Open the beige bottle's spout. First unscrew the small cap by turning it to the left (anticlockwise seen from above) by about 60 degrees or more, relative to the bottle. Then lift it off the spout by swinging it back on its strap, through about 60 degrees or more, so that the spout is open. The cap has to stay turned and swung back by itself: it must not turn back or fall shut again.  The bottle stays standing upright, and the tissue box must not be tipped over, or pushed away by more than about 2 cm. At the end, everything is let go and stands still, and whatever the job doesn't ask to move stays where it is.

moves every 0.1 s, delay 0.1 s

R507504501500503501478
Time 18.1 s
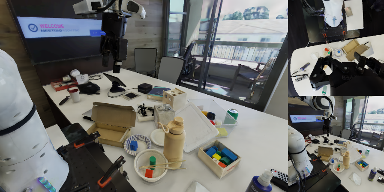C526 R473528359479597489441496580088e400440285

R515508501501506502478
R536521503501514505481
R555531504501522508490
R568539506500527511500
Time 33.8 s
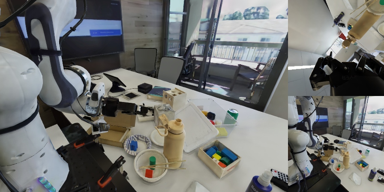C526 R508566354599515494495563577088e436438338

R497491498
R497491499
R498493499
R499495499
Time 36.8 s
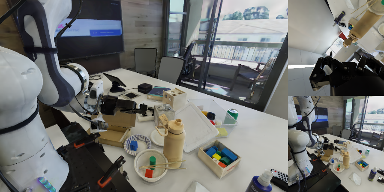C526 R507564354599515495494565576088e434436334

done
